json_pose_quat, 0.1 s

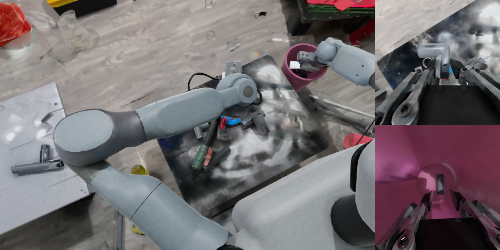R 455 -539 60, 13 2 -99, 82 -57 10, 43. L 403 -45 388, 30 -17 -94, -48 -88 0, 32. Camera 132 226 1215, 28 -13 -95, -44 -90 0
{"right": {"position": [0.455, -0.539, 0.060], "rotation": [0.021, 0.884, 0.463, 0.064], "gripper": 0.043}, "left": {"position": [0.403, -0.045, 0.388], "rotation": [0.046, 0.954, -0.245, 0.168], "gripper": 0.032}}

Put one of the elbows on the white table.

{"right": {"position": [0.460, -0.534, 0.098], "rotation": [0.020, 0.883, 0.464, 0.069], "gripper": 0.044}, "left": {"position": [0.410, -0.022, 0.388], "rotation": [0.041, 0.955, -0.242, 0.167], "gripper": 0.020}}
